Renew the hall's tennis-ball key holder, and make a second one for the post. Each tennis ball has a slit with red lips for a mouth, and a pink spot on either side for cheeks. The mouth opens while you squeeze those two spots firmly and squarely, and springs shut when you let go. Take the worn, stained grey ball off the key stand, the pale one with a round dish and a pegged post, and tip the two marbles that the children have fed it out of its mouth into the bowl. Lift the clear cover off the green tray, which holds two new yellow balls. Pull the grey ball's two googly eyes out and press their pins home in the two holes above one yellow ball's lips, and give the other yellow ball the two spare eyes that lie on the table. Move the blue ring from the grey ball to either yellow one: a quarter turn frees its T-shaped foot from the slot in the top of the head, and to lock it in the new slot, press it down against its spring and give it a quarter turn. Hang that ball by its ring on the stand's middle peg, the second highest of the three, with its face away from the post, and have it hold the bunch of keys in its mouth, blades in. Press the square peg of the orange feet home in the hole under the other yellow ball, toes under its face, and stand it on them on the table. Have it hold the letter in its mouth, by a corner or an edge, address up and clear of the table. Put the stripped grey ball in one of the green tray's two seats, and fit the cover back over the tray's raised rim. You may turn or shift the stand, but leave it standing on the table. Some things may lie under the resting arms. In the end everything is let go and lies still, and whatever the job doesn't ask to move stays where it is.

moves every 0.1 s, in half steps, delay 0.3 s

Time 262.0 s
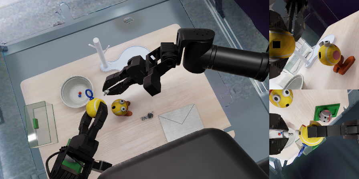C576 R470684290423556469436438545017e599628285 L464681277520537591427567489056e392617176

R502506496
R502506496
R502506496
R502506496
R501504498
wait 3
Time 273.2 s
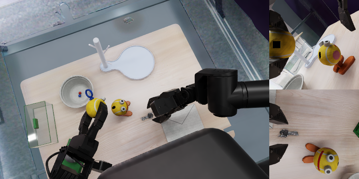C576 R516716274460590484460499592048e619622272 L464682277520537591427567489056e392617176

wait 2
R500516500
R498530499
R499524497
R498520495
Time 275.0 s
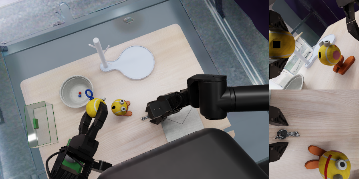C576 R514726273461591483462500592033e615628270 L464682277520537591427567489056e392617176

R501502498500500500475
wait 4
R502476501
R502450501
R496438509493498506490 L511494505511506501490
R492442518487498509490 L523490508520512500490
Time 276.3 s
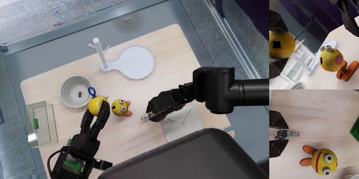C576 R513715272457587475460506591026e618622272 L468679279526527593426568501056e393619177

R495448540478498519490 L537494511531518504490
R496454538477498520490 L537492511532518502490
R494458537476498522490 L533492513532518502490
R491462533475498521490 L534490516532518502490
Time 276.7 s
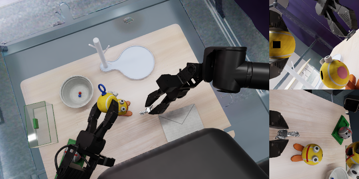C576 R512703277447574459456517588026e620617274 L476675281539505592428564527056e396627180

R489466533475500521490 L534490516532518502490
R489472533476500522490 L531488514530516503490
R494484523486500516490e480530495 L517494510521510503490
R493486519488500512490 L514496509517508501490e521522507
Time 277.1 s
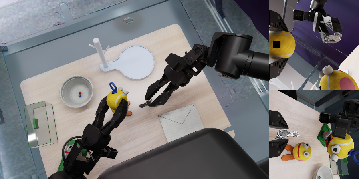C576 R511694282439556445450526583026e618619275 L485673284551484584433554551056e402634185

R495484515487500514490 L515494509517508501490e523522508
R494488517488500512490 L514494509514506502490
R495488515491500509490 L510496507513506501490
R494490513495502506490 L506498505507504499490
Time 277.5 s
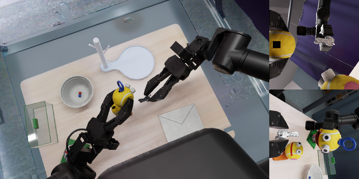C576 R510690286433542438446531579026e614625275 L490671285559472576438544565056e406640189

R495490511495500506490 L506498507506502501490
R496488509491500509490 L509496504511504501490
R494486513491500509490 L510494507513506501490
R497490512495500506490 L506496507508504502490
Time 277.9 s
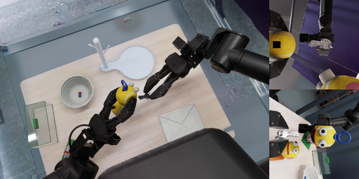C576 R509689287431534436445533577026e611628275 L493670286562467571441539570056e410642191

R496492509 L497498505
R497496505
R498496504
R498494504
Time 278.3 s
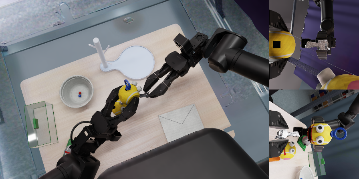C576 R509688288430528434443534575026e609630275 L495669287565463566443534575056e412644193

R498494504
R498496504
R498496504
R498494504
R498494504
R498494504
R498496504
R498496504
R498496504
R498496504
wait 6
R497496501
R495490502
R495490502
R496490503500498500490
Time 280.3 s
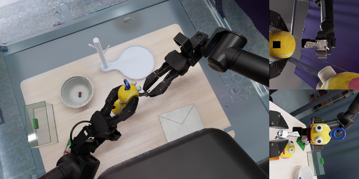C576 R508687289430527434443534575026e608630275 L494669287565462566443534575056e412644194

R496488503
R495490502
R495490502
R493490501
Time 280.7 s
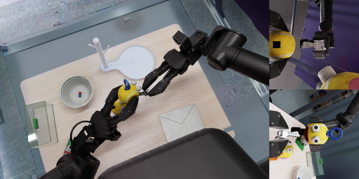C576 R507685289430527434442534574026e608630275 L494669287565462566443534575056e412644194

R495492502502500501490
R494492499
R492490498
R494492499
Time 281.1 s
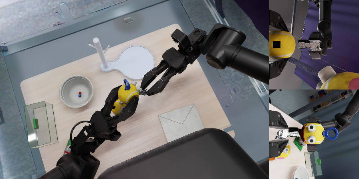C576 R506683290431527433442534574026e608629276 L494669287565462566443534575056e412644194

R494492499
R492490498
R494492499
R494492499
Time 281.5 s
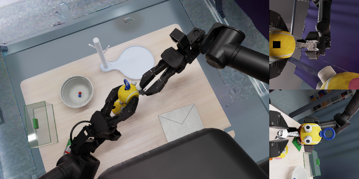C576 R505681289431527433442533574026e608629276 L494669287565462566443534575056e412644194

R492492498
R494492499
R494492499
R492490498
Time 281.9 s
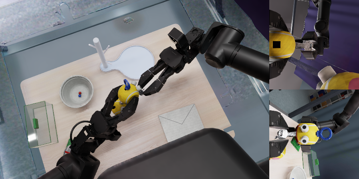C576 R503680289431527433442533574026e608629277 L494669287565462566443534575056e412644194

R494492499
hold
hold
hold
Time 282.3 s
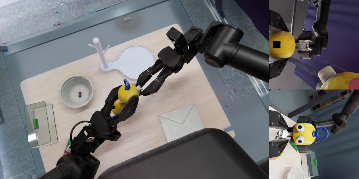C576 R501678288431527433442533574026e608628277 L494669287565462566443534575056e412644194

hold
L500500500500500500537
L500500500500500500537
L500500500500500500530
L500500500500500500512
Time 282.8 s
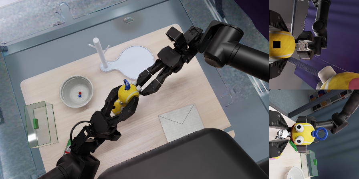C576 R501678288431527433442533574026e608628277 L494669287565462566443534575059e412644194

hold
hold
hold
hold
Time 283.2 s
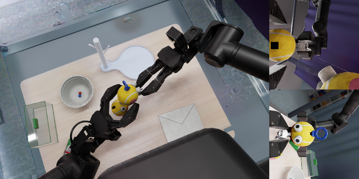C576 R501678288430527433442533574026e609628277 L494669287565462566443533575092e412644194

hold
hold
hold
hold
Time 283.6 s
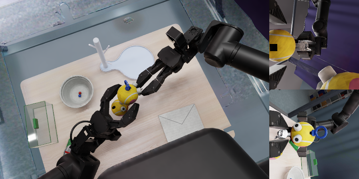C576 R501678288430527433442533574026e609628277 L494669287565462566443533575092e411644193

L484510482
L468520465
L452534456495498502500
L449536452489498504500
L460528462489498504500
L464518477482498509460
L463514485474496514460
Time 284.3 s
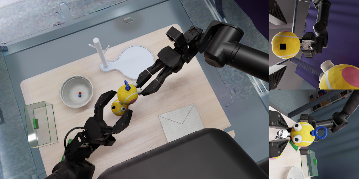C576 R501678288430527433442533574026e609628277 L487672281564463567442534574092e409642189

R497504521506500496490 L455510488468494516460
R494510541512502492490 L461506489467496513478
R490510559518502491490 L465504490472496513491
R488512567521502488490 L468504494474496514500
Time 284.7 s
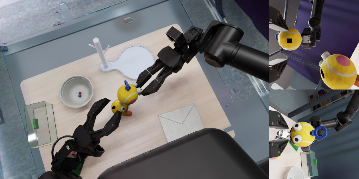C576 R501678289431528434442533574026e608628278 L478677277564479574437540566060e401633183

R490508559518502491490 L477504494478498510500
R490508559518504491490 L474502494481496509500
R490514564518504489490 L472508494477496511500
R490508559518502491490 L472506494479496512500
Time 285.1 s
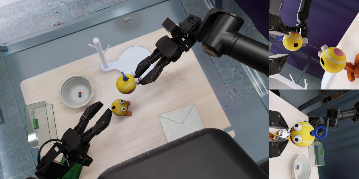C576 R500681301432541439445527579026e605627282 L471679276563501578430546555046e392619178

R489508561518502489490 L472500498480496510500
R489512566521504488490 L469502496477496511500
R489508561518504491490 L470500497482496511500
R489510561518502491490 L472500498482496511500
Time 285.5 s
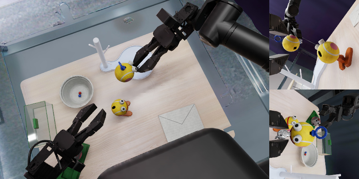C576 R499683313435554447449521584026e601625286 L465681274560519578425549545046e389609174

R490512568519502487490 L469506495476496513500
R490508559518502489490 L470502497480498510500
R490508559518502491490e467502513 L470500499479498512500
R489514566518504489490e463502514 L461506498474494514500
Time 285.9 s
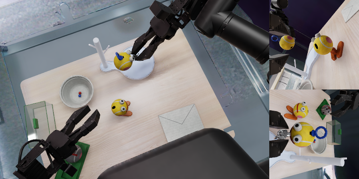C576 R497686326439566457453513587026e596624290 L459683273555536575420549534046e387601171

R488506550514504493490 L471498500483496512500
R489502543512502492490 L468500498481498513500
R493510543513502491490 L455510492471494515500
R492504527509500495490 L441504499472494518500
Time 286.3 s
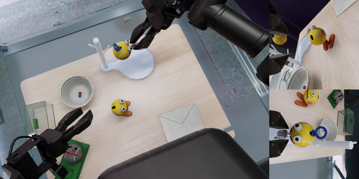C576 R496688339443576468455504589026e589623293 L453684272549553569415548524046e387596170

R497502507 L442506497472494518500
L436508499471492520500
L433508497469492519500
L428510498470492517500
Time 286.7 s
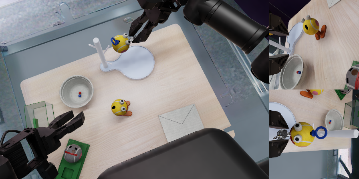C576 R495689346446580474456500590026e586622295 L444687269540571558410542511046e386594172

L424512498472490518500
L423514495472490518500
L424512493472490518500
L448508498482494511500e503526528
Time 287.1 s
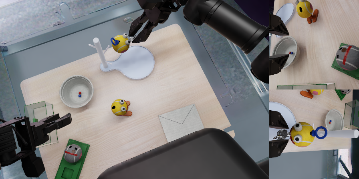C576 R495689346447580474456500590026e586622296 L431690267527587541405531496046e385597178

L451508497482494509500e504528529
L442514488477492511500
L448512493482492511500
L456510495484494510500
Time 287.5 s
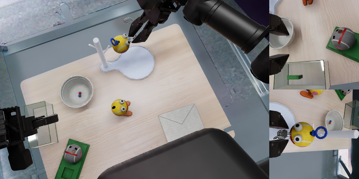C576 R495689346447580474456500590026e586622296 L418692265516595526403520487046e385601186

L460512490483496508500
L461508493485496508500
L468508494488496508500
L483506494492498503500
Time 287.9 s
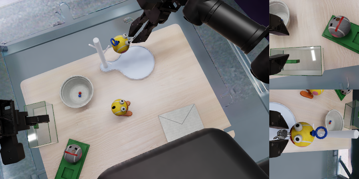C576 R495689346447580474456500590026e586622296 L408694264508599514403511480046e386604193

L485506493494498504500
L483504494494498504500
L485504495492498503500
L483504494494498504500
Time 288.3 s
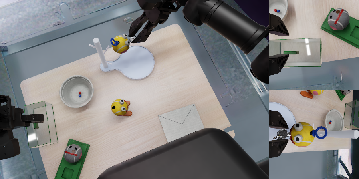C576 R495689346447580474456500590026e586622296 L403695263504600507403505477046e386605197

L485506495494498504500
L484506492494498504500
L491504496
L495502496
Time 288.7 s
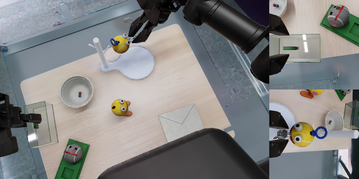C576 R495689346447580474456500590026e586622296 L400696263501600503403502475046e387606199

hold
hold
hold
hold
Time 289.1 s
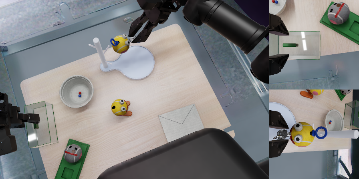C576 R495689346447580474456500590026e586622296 L398696262500600501403501474046e387606200

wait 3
L500516500
L501532498497502501500
L504526497
L504522497
L498524499
L500524500
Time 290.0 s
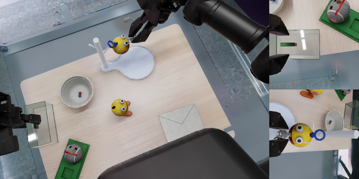C576 R495689346447580474456500590024e586622296 L398700262500600500403500475045e387607201

L502520501
L502514501
L500514500
L500514500
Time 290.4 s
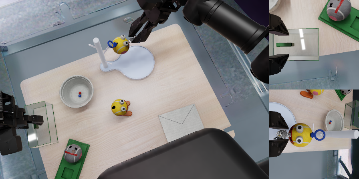C576 R495689346447580474456500590024e586622296 L399704262500600500403500476045e388609202

L500516500
L500514500
L500508500500498500460
L502502501500500500460
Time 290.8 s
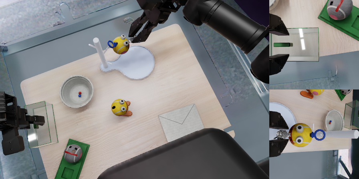C576 R495689346447580474456500590024e586622296 L399707262500600500403500476045e389610203

L500500500500500500464
L500500500500500500484
L500500500500500500490
L500500500500500500490
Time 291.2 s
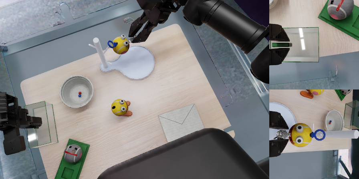C576 R495689346447580474456500590024e586622296 L399708262500600500403500475013e389611203

L500500500500500500490
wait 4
R495500496498500504490
R490502493497500507490
R492504494497500507490
R494508495
R494510495497502505490
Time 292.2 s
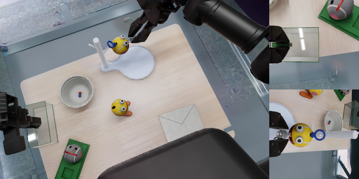C576 R494689345445579473455500590024e586622295 L399708262500600500403500475010e389611203

R494510495
R495514496498500504490
R492512498498500504490
R495510497
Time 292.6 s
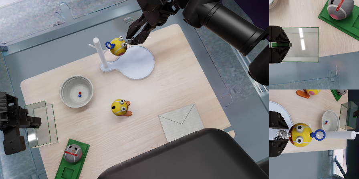C576 R493691344442577472456500590024e585624295 L399708262500600500403500475010e389611203

R495510497498500504490
R493512497
R495512497498500504490
R495510497
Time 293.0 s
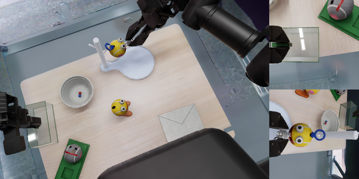C576 R491693343441575471456500590024e584625294 L399708262500600500403500475011e389611203

R493512497
R493510497
R494512495
R495516496
